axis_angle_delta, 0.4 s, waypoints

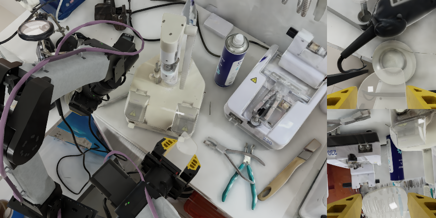R 227 -13 146, 89 -20 -42, 25 97 7, 46. L 279 293 62, -10 54 -84, 99 11 -5, 50. Camera 46 -47 831, 35 15 -92, 41 -91 0

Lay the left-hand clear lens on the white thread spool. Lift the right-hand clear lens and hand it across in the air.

right rotation: -0.89 0.20 0.42 0.1; gripper: 4.3
left position: 1.1 0.8 0.9; rotation: 0.51 -0.67 0.55 3.6; gripper: 4.7
